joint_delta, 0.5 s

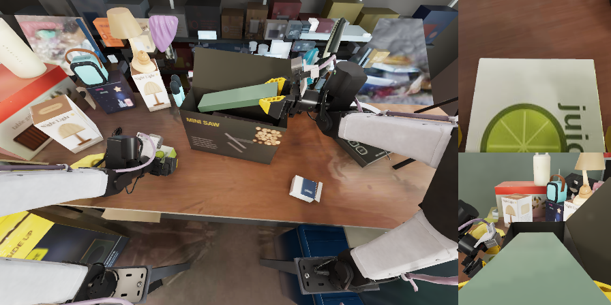R joints 4 104 66 35 -71 -2, 430 -126 278, 26 97 0, 97 -26 -1, 60. L joints -9 95 35 16 6 5, 379 236 32, 68 -20 -71, -29 -96 0, 93. Camera 52 -4 562, 55 -4 -84, -4 -100 2

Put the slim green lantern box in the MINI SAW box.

R501500498505500499521 L500500500500500500488
